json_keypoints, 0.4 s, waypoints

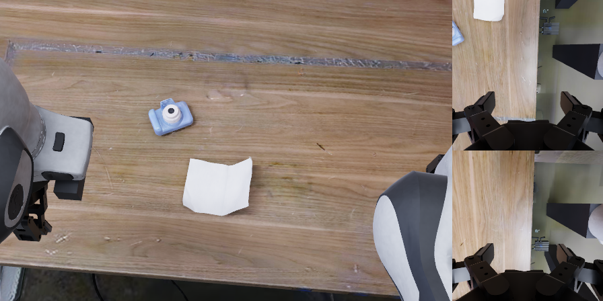R 323 -256 294, -3 -2 -100, -100 -1 3, 85. L 335 253 306, 2 2 -100, -100 0 -2, 85. Camera 85 -1 1047, 41 3 -91, 7 -100 0
{"right": {"points": [326.1, -254.2, 413.6, 375.1, -255.9, 292.1, 270.2, -256.6, 295.2]}, "left": {"points": [332.2, 250.6, 425.5, 282.1, 253.0, 304.5, 387.0, 253.2, 306.6]}}

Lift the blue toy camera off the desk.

{"left": {"points": [396.8, 230.8, 390.8, 346.4, 227.0, 270.0, 450.6, 238.8, 271.6]}}
